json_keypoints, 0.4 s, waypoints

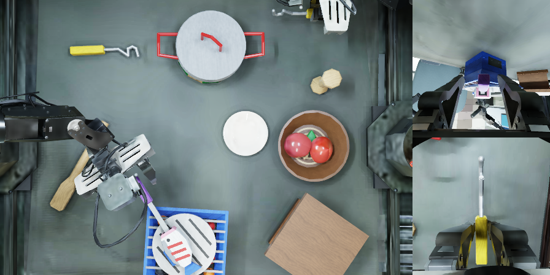R 293 -243 50, 0 17 -99, 100 1 0, 17. L -83 125 104, -60 -37 -71, 54 -84 -3, 53. Camera -2 -3 844, 3 -1 -100, 0 -100 1
{"right": {"points": [293.5, -263.1, 168.5, 274.7, -242.9, 50.3, 311.9, -242.6, 50.3]}, "left": {"points": [-11.2, 169.0, 188.9, -63.3, 94.1, 102.7, -103.2, 155.6, 104.6]}}

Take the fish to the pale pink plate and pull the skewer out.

{"right": {"points": [293.6, -263.0, 168.6, 283.3, -242.8, 50.3, 303.3, -242.6, 50.3]}, "left": {"points": [-11.4, 166.1, 192.9, -74.6, 106.9, 108.4, -91.6, 133.2, 108.4]}}
